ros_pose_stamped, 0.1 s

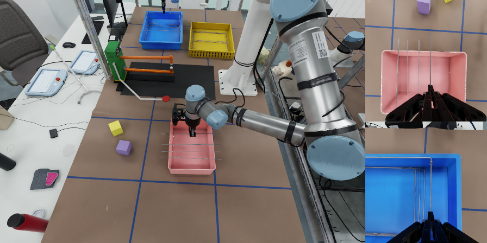R 625 -835 121, 0 0 -100, 2 -100 0, 4. L 344 577 158, 0 0 -100, 6 -100 0, 4. Camera 386 1100 1007, 1 -58 -82, -100 -4 2
right_pose: {position: {x: 0.6246, y: -0.8353, z: 0.1211}, orientation: {x: 1.000, y: 0.009, z: 0.001, w: 0.001}}
right_gripper: {position: 0.0039}
left_pose: {position: {x: 0.3435, y: 0.5775, z: 0.1577}, orientation: {x: 1.000, y: 0.028, z: -0.001, w: 0.001}}
left_gripper: {position: 0.0037}

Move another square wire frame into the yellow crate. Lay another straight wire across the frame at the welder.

right_pose: {position: {x: 0.6040, y: -0.8052, z: 0.1289}, orientation: {x: 1.000, y: 0.013, z: 0.001, w: 0.001}}
right_gripper: {position: 0.0000}
left_pose: {position: {x: 0.3436, y: 0.5776, z: 0.1571}, orientation: {x: 1.000, y: 0.027, z: -0.001, w: 0.000}}
left_gripper: {position: 0.0000}
